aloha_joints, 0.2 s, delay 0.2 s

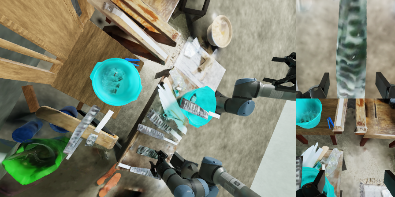R joints -72 -54 -111 -77 81 14, 380 -366 439, 49 -1 -87, 1 -100 2, 88. L joints -78 -91 -135 -44 90 192, 400 256 53, 0 0 -100, 2 100 0, 71. Camera 927 -9 722, -42 -7 -91, -80 -44 40
[-1.357, -1.591, -2.361, -0.761, 1.571, 3.358, 0.81, -1.249, -0.947, -1.936, -1.338, 1.410, 0.245, 1.00]

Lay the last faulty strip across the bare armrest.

[-1.357, -1.651, -2.386, -0.678, 1.571, 3.358, 0.80, -1.249, -0.947, -1.936, -1.338, 1.410, 0.245, 1.00]
